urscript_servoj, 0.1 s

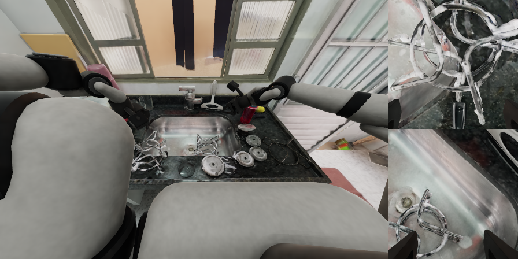R joints -53 62 -50 -114 63 39 -14, 547 -119 147, 46 54 -71, 76 -66 -1, 53. L joints -42 110 -33 -137 6 -20 -74, 355 280 179, -6 -6 -100, -77 63 1, 80. Torso joints 699. Base. Camera 64 58 488, 69 -1 -72, 0 -100 1
servoj([-0.9255, 1.0749, -0.8786, -1.9828, 1.0936, 0.6766, -0.2412]) # right
rq_move(104) # right
servoj([-0.7281, 1.9248, -0.5787, -2.3931, 0.1029, -0.3505, -1.2936]) # left
rq_move(29) # left
set_torso([0.699])
set_base([0.000, 0.000, 0.0000])

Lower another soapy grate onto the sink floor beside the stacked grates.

rq_move(103) # right
servoj([-0.7116, 1.9189, -0.5950, -2.3930, 0.0531, -0.3324, -1.2721]) # left
set_base([0.000, 0.000, -0.0003])
